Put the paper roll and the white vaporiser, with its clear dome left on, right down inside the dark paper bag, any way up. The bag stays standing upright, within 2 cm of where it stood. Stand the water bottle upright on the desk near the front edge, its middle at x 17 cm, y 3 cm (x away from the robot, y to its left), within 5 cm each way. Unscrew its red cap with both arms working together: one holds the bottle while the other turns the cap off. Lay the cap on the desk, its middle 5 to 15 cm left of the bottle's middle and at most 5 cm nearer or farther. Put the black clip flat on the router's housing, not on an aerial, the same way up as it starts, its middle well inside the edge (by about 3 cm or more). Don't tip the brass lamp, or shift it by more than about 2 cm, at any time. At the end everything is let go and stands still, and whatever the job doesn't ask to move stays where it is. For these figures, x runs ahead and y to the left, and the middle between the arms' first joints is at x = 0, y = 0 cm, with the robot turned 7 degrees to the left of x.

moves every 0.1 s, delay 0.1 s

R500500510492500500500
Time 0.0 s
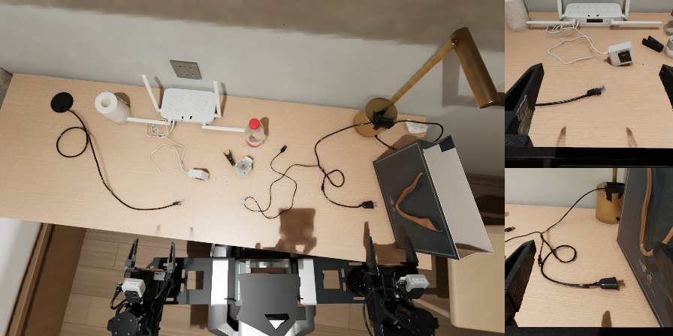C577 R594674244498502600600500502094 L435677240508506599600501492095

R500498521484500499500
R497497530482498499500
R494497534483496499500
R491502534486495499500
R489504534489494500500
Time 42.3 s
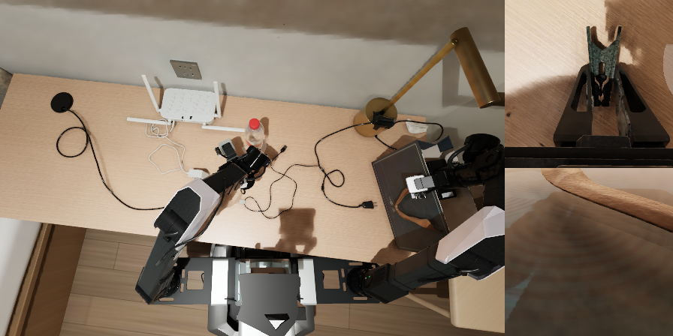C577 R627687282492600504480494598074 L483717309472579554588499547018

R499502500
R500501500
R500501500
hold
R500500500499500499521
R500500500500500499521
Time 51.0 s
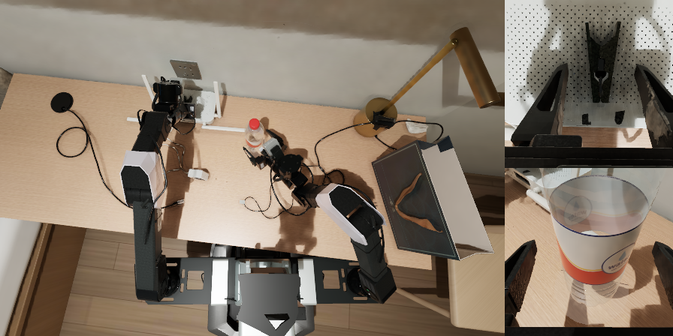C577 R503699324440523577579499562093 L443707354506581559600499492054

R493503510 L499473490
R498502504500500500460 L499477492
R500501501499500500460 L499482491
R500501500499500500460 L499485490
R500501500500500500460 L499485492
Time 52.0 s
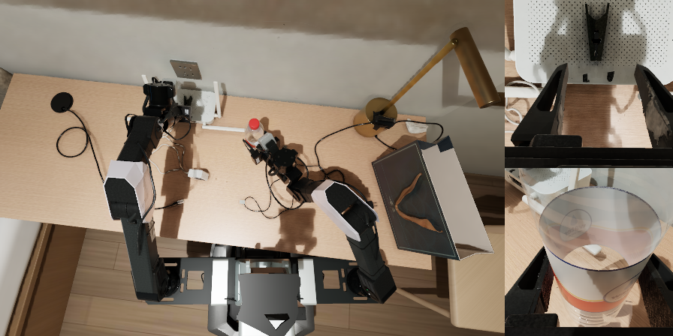C577 R501699326440523577579499562060 L443694348506579561600499491054

L499493496
L499495497
L499497498
L499498499
L499498499
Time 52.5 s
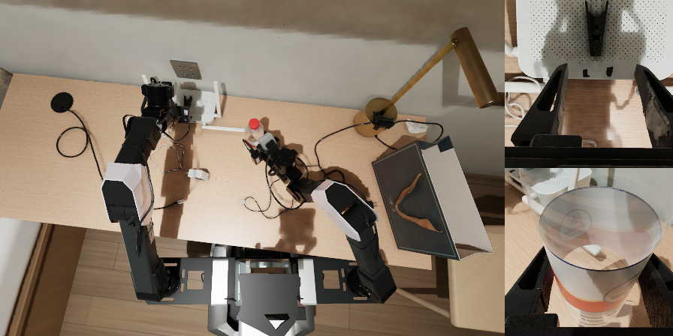C577 R501699326440523577579499562060 L442693346506579561600499491054

hold
hold
hold
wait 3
R501490489500497498490 L505495489499503501500
R502479479501495497490 L510489478498506502500
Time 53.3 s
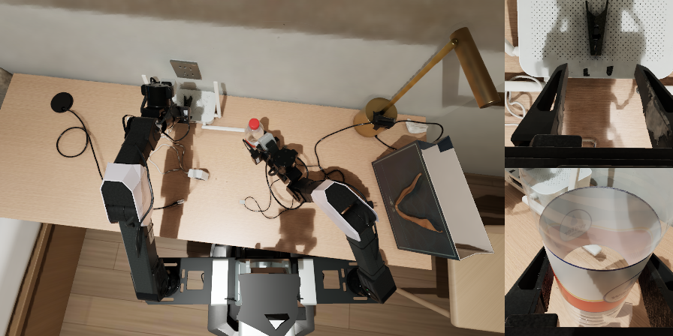C577 R501699326440523577579499562060 L442692345506580560600499491054

R502478480501496498490 L508486481499505501500
R496480476504493499490 L511482479500506501500
R491481471506490499490 L512483473499507501500
R489482465506489498490 L515481468499508501500
R489482464506488498490 L516478468499508501500
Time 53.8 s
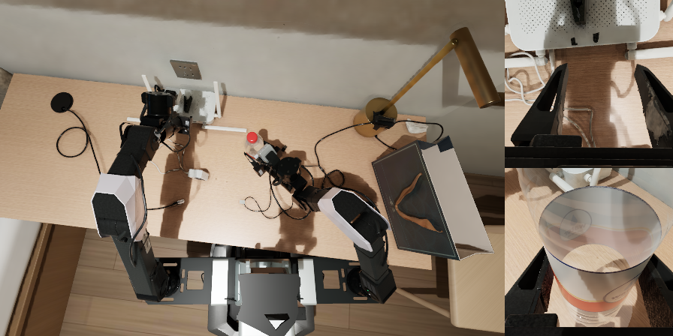C577 R501699314434530569571492570060 L446688334509582556598502481054

R489482465506488499490 L516477468499508502500
R490482466507489499490 L515478468499509502500
R490483465507489499490 L515479467499509501500
R489483465506489499490 L514479467499508501500
R489484465506489498490 L515479468499508501500
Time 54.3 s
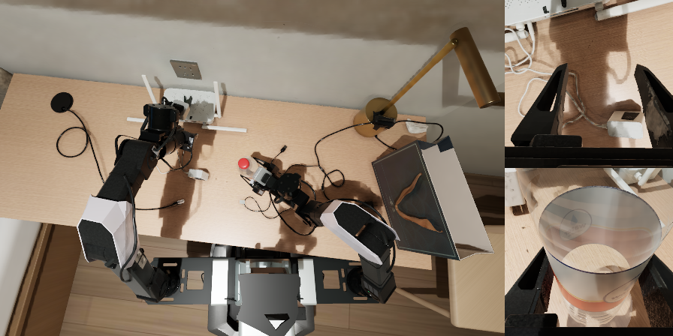C577 R496699295424533556553482583060 L453679317514585551594505466054

R489484465506488498490 L515479468499509502500
R490484464505488499490 L515480468499509502500
R490485465505488499490 L515480467499509501500
R490485465506488498490 L515481467499509501500
R489485465506489499490 L515481468499508502500
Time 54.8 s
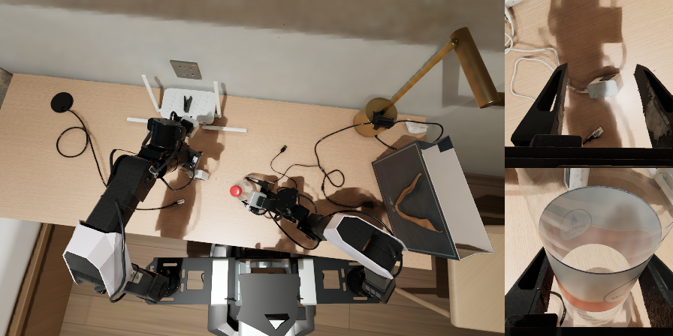C577 R493699279418538543535474590060 L459672304518587546588506454054

R492484478504493501490 L515481468499509502500
R495484492503497503490 L516481468499509501500
R498484501503500504490 L515480468500509501500
R498484503503500504490 L515480468499509501500
R498484503503500504490 L516481468499509501500
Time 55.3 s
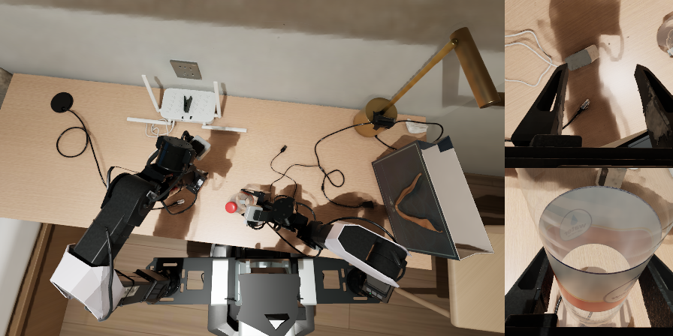C577 R491699271416540536526471592060 L466665288520590539580508441054

R498484503503500504490 L518483469499510501500
R498484503503500504490 L521486469498511502500
R498487503502500504490 L522488470498512502500
R498491502502500503490 L524492473497513502500
R498496502 L522496478497511502500
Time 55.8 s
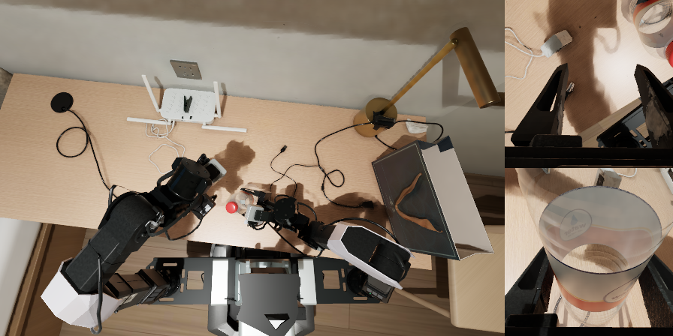C577 R491696271415537537527471592060 L474658273523592533568509428054

R499498501 L520500483498509502500
L513502490498506502500
L511501492498505501500
L511501493498505501500
L511501492498505501500
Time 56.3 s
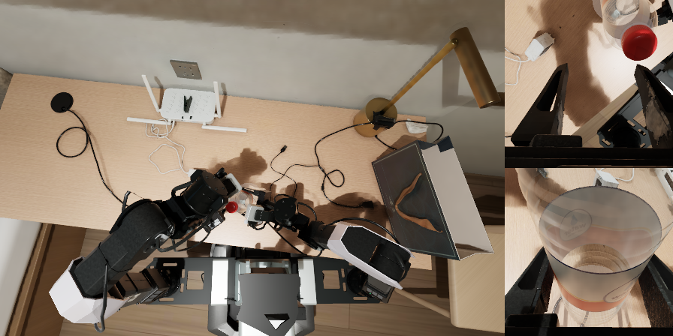C577 R491695271415536537527470591060 L480657266524593527558508419054

L509502494499504501500
L509502495499503501500
L508501494499503501500
L508501495499503501500
L508501495499503501500
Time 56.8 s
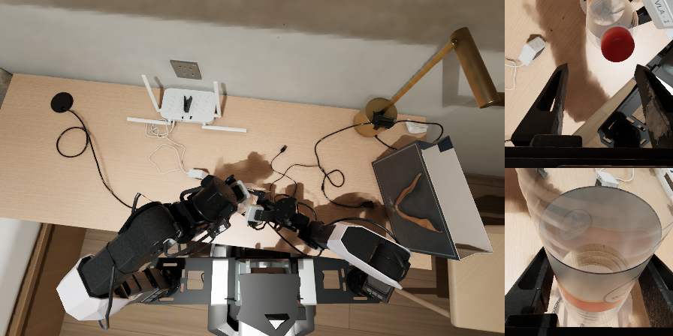C577 R491695271415536537527470591060 L484657263524594524553508416054

L506502497
L503502499
L502501500
hold
hold
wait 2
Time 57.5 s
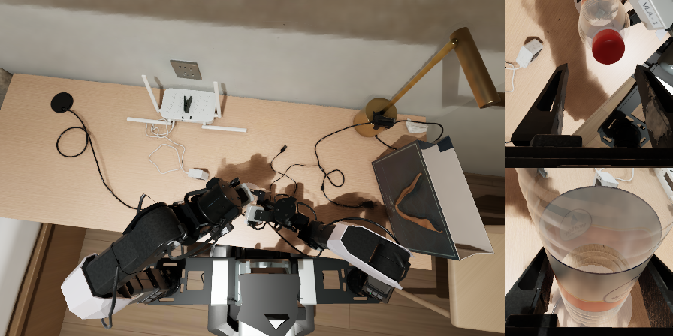C577 R491695272415536537527470591060 L485657262524594523552508415054

hold
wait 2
L502508500
L504514501
L503515500500501501500
L501508500
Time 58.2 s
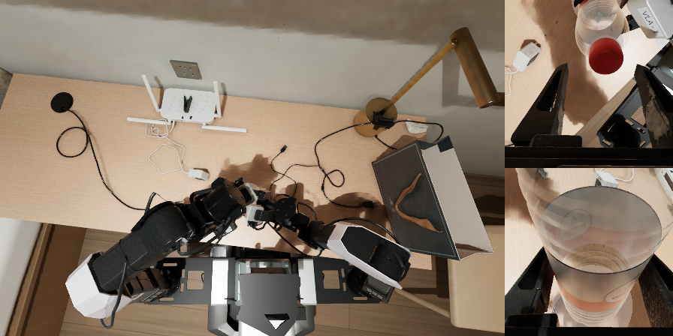C577 R491695272415536537527470591060 L487661263523594523552508415054

L500505499
L501505500
L501506500
L501507500
L501507500
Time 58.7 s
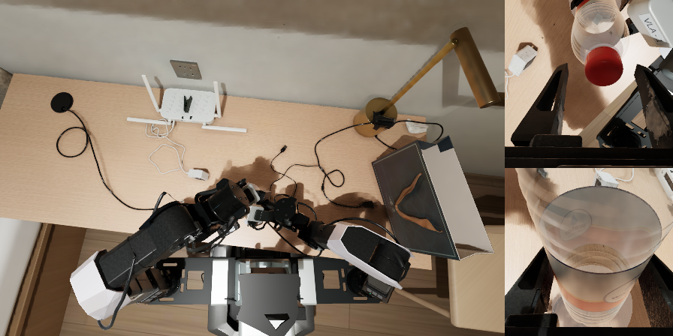C577 R491695272415536537527470591060 L488665263523595523552508415054

L501506500
L500504500
L499501500501501500460
L499499500501501500460
L499498500500500500461
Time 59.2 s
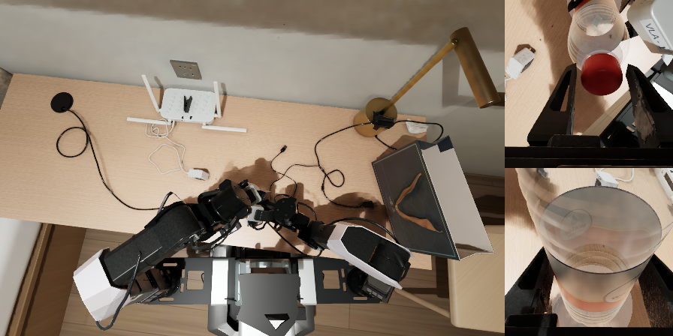C577 R491695272415536537527470591060 L488667263523595523551509414035

L499499499500500500470
L499499499500500500471
L500499499500500500471
L500499500
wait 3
L499499499495478494490
L499499499490456489490
L500498500488450487490
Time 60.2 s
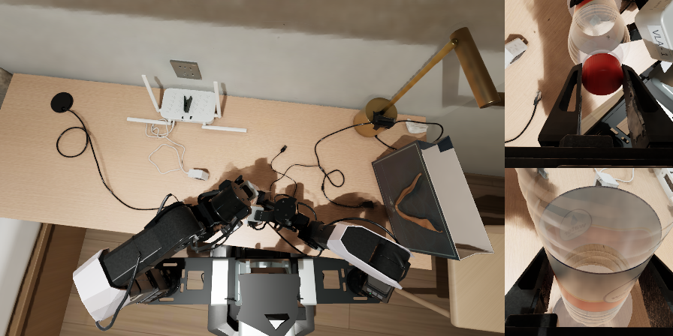C577 R490695271414536537527470591060 L488667263523594524570501428031

L500498500488450487490
L499499500488449487490
L500499501488449487490
L500498501488450487490
L500498501488450487490
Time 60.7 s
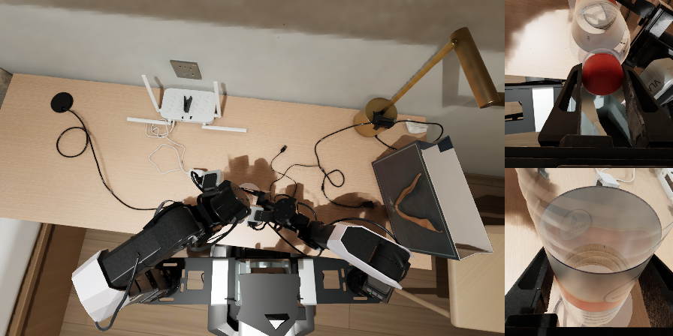C577 R490695271414536537527470592060 L488666262522594524594473519031

L500499500488450487490
L500499500488450487490
R499498500 L500499501488450487490
L500499501488449487490
L500495499493472493490
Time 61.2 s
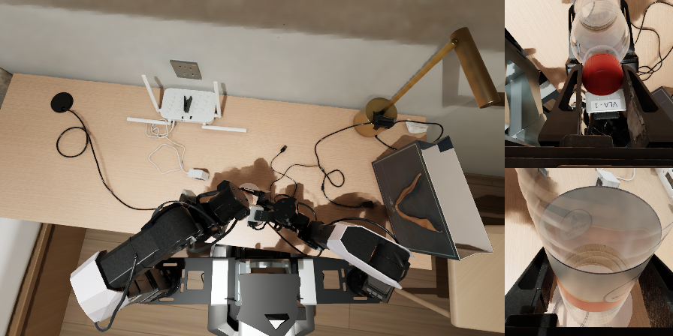C577 R491695271415537537527470592060 L489666262522595524518472594031

L499491498499494499490
L498490498
L499490499
L501494501
L502498502
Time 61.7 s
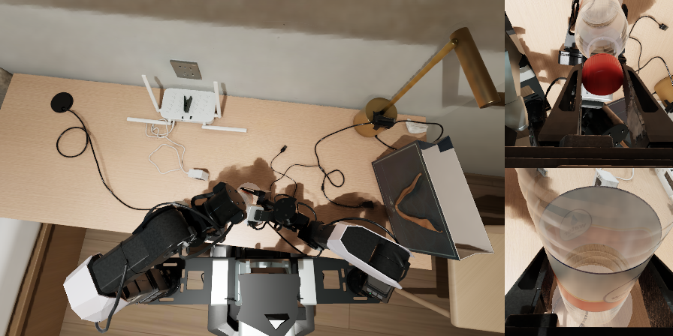C577 R491695272415537537527470591060 L487661261522595524513473595031

L502502501
L502502501
L502502501
L502501502
L501501501
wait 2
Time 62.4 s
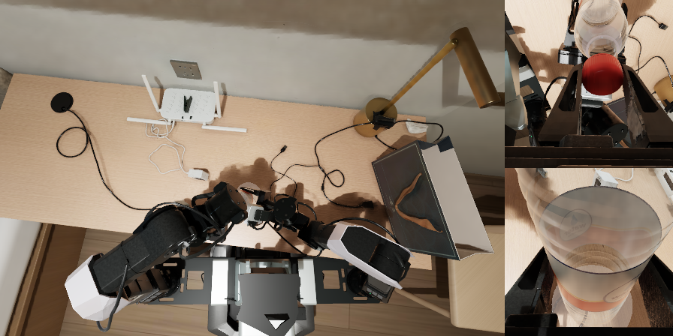C577 R491695272415536538527470591060 L487661261522595524513473595031

hold
L487498497
L474497493
R503500494497497501490 L466503492
R506501487495494503490 L466509493
R509502484495493503490 L474520493498499500490
R510505483494493502490 L481526493497499502490
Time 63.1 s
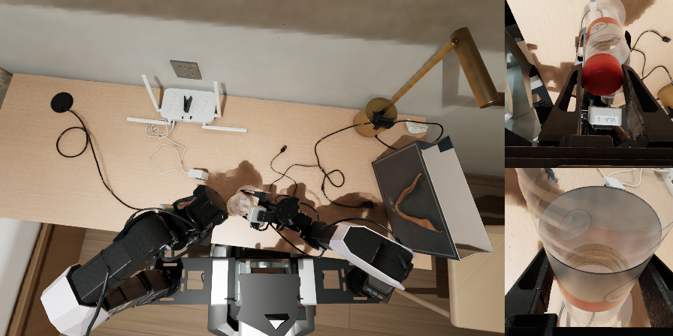C577 R492694268411534530522475594060 L476666258521595523514474596031

R510505483494493502490 L491531493496499504490
R510504484495493503490 L498534493495499505490
R510504484494493503490 L502535494494500505490
R510505483494493502490 L503536494494500505490
R510505483494493502490 L504537494494499506490
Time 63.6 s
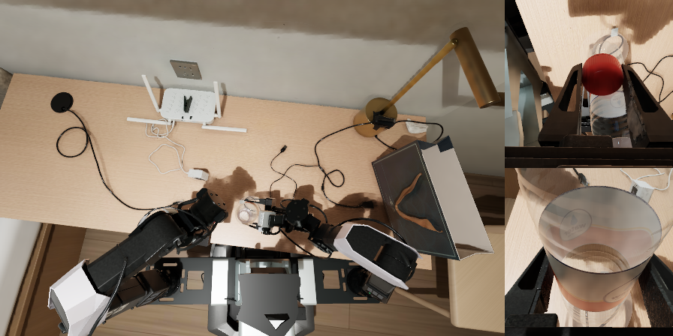C577 R495694261406531517513485598060 L475680256515597517514481597031

R509504483494492503490 L504537493494500506490
R509505482494492502490 L505538493493501506490
R510506483494493502490 L504538493493500506490
R510507482494493502490 L504538493493500506490
R510507483494493502490 L504537493493500506490
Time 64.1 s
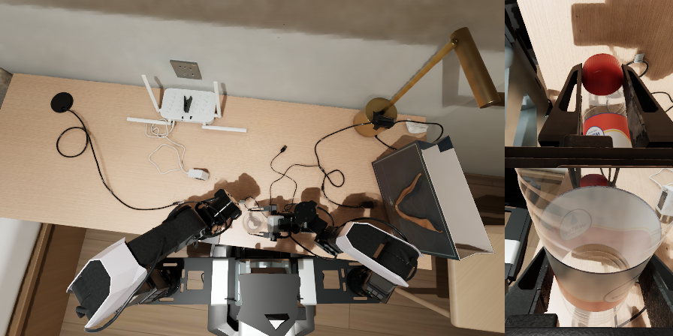C577 R499694253403525502501494600060 L477697254507599508514491599031

R507508488495495500490 L503525495495500505490
R505511492497497499490 L502522495497501504490
R504511493498498499490 L503521496497501503490
R504513493497498498490 L502521496497500503490
R504511494497498498490 L501516497497500502490
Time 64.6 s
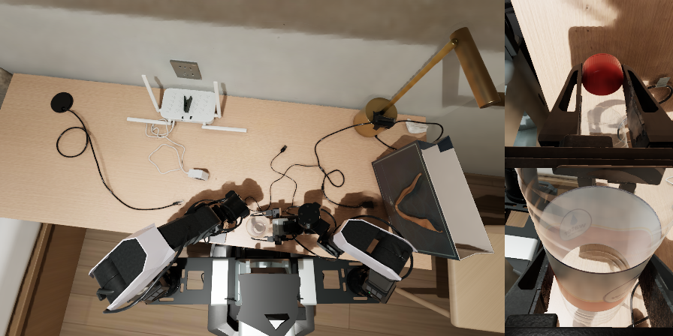C577 R501695249403522495495498600060 L479708252501600502514497599031

R503510495 L500514497
R503509496 L500512498
R502509496 L500511498
R502509495 L500509498
R502508495 L500508498
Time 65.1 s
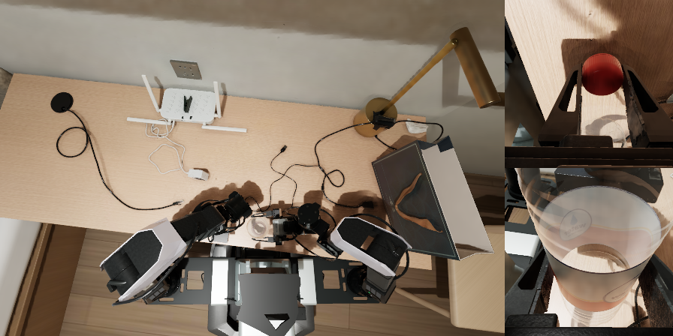C577 R501697249403522495494499600060 L480714252500600501514499599031

R503509496 L500508499
R503508497 L500509499
R503508496 L499506499
R502506496 L498503498
R502506496
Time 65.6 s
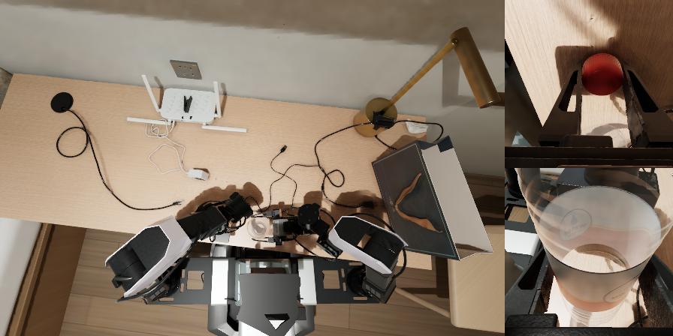C577 R501698248403522495494499600060 L480717251500600501514499599031

R502506496
R502506496
R502505497
R501502498
R501502499
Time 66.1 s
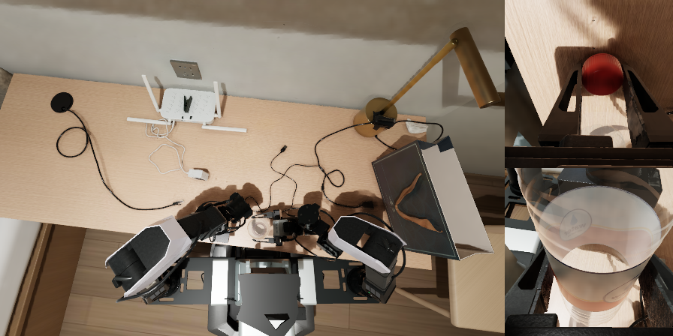C577 R502699248403523494494500600060 L480718251500600500515500599031

R501502499
R501502499
R500502499
R500502499
R501502499
R501502500
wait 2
R500501499500500500534 L500500501500500500525
R500501500500500500534 L500500500500500500525
R500502500500501499528 L501500500500500500521
R501504500499501499508
R501503500
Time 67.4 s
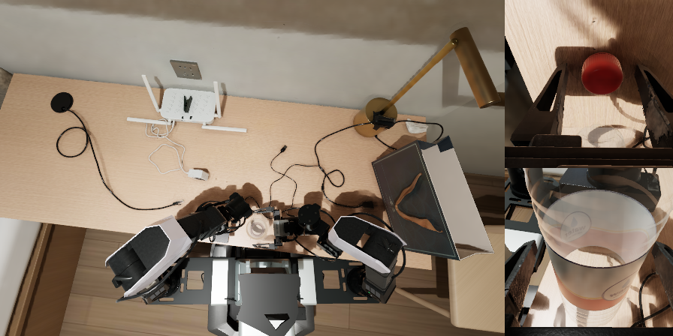C577 R502698248403522494493499600092 L480718251500600500515500599054

R500502500
hold
R518489501500499493500 L495482501
R536477502501498486500 L489465501
R545460507503499486500 L485455505
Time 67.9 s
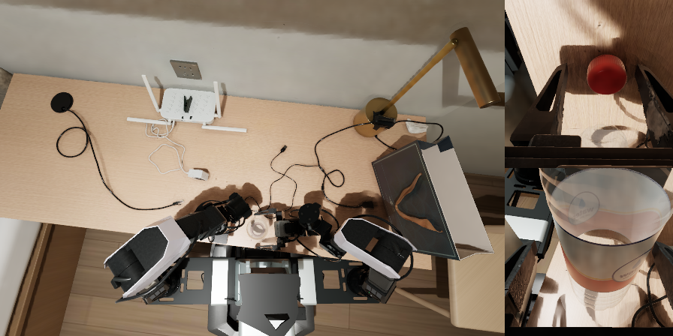C577 R506699246405531491492502600093 L478715250498600498515502599055

R546457507503499486500 L482454506503499498500
R532471504501499490500 L484465505502499498500
R517480503501500496500 L489476504502499498500
R504490503 L491485503
R500499502 L493489503
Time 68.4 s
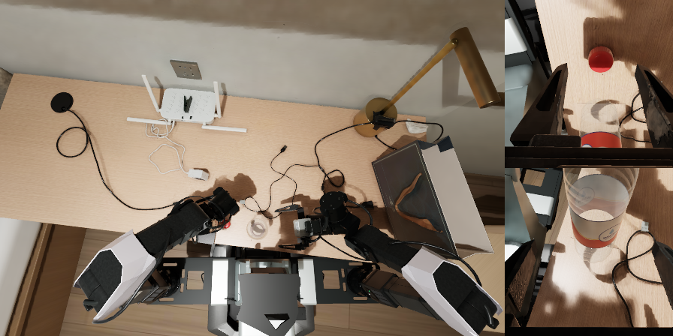C577 R520687248411545491490500600093 L471699252499600499515501599055

L494490502
L495491502
L495492502
L495492502
L495492501
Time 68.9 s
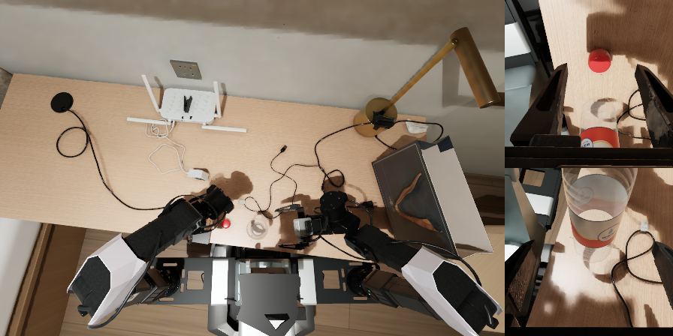C577 R520687249411545491490500600093 L468696252499600499515501599055

L497494501
L499497501
L500498501
hold
hold
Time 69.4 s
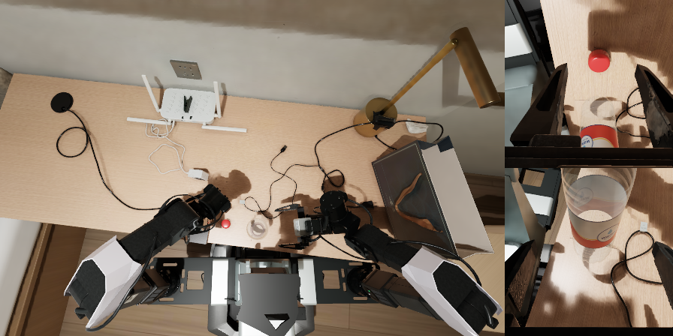C577 R520687249411545491490500600093 L467694252499600500514500599055

hold
hold
hold
hold
hold
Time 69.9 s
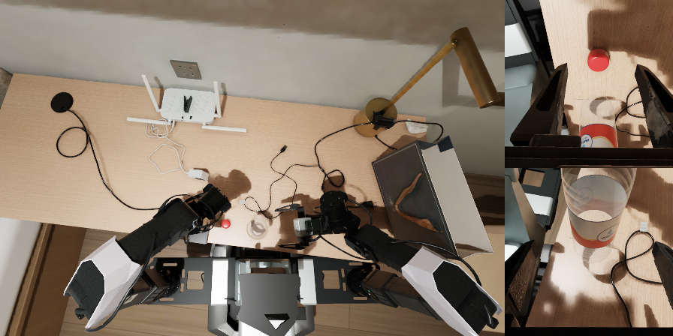C577 R520687249411545491490500600093 L467694253499600500514500599055

hold
hold
hold
hold
hold
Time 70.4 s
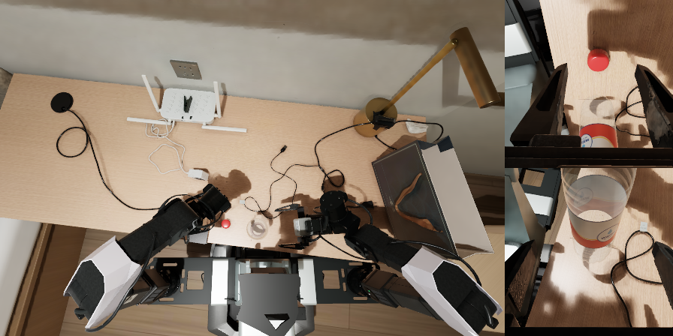C577 R520687249411545491490500600093 L467694253499600500514500599055

done
